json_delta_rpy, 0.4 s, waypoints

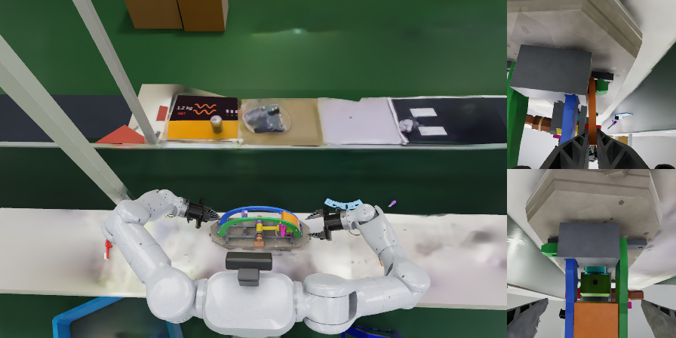R 350 -220 109, 0 87 -50, -100 -1 0, 65. L 387 161 101, -6 -87 -49, 99 1 -13, 4. Camera -124 -32 1317, 53 4 -85, 3 -100 -2

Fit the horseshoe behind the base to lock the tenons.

{"right": {"position": {"x": -0.1, "y": 0.2, "z": -0.2}}, "left": {"position": {"x": 0.0, "y": 0.0, "z": -1.9}, "grip": 0.00}}
